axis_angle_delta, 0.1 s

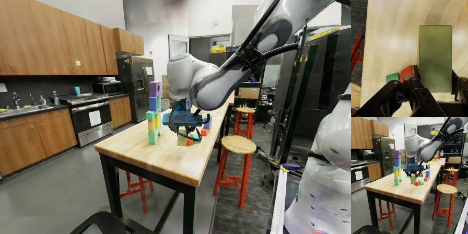R 471 46 108, 17 -32 -93, 86 51 -2, 37. Camera 146 496 373, 60 -74 -31, -77 -63 0

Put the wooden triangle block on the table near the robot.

position: -1.6 0.2 -3.7; rotation: -0.15 -0.94 -0.32 1.5; gripper: 0.0
